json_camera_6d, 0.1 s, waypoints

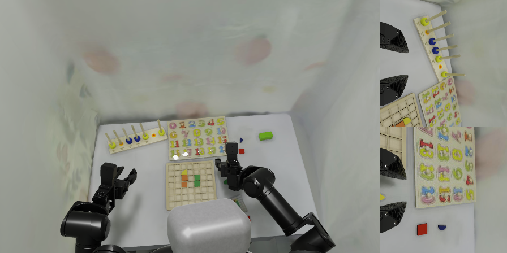R 161 155 1323, -4 -17 99, 100 -6 3, 40. L -256 178 1169, 17 -37 91, 98 17 -12, 39. Camera 1287, -1 -50 -87
{"right": {"position": [0.161, 0.155, 1.323], "rotation": [-0.058, -0.984, -0.167, 0.997, -0.064, 0.030], "gripper": 0.040}, "left": {"position": [-0.256, 0.178, 1.169], "rotation": [0.117, -0.914, -0.388, 0.978, 0.174, -0.116], "gripper": 0.039}}

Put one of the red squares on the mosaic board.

{"right": {"position": [0.236, 0.113, 1.363], "rotation": [-0.055, -0.984, -0.171, 0.998, -0.059, 0.018], "gripper": 0.040}, "left": {"position": [-0.256, 0.178, 1.170], "rotation": [0.116, -0.914, -0.388, 0.979, 0.172, -0.112], "gripper": 0.040}}
